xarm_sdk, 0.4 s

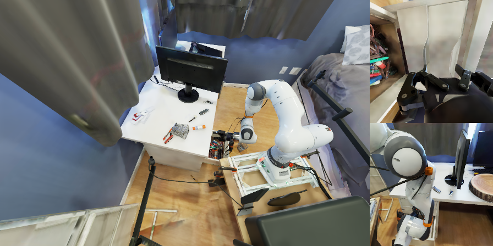R 356 244 -106, 40 89 -24, 9 22 97, 88. Camera -216 602 1046, 54 -10 -84, -18 -98 0
arm.set_servo_cartesian([356.3, 243.8, -106.2, 103.6, 0.3, 155.7])
arm.set_gripper_position(850)

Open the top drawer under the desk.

arm.set_servo_cartesian([365.1, 276.0, -114.1, 105.1, 0.1, 157.1])
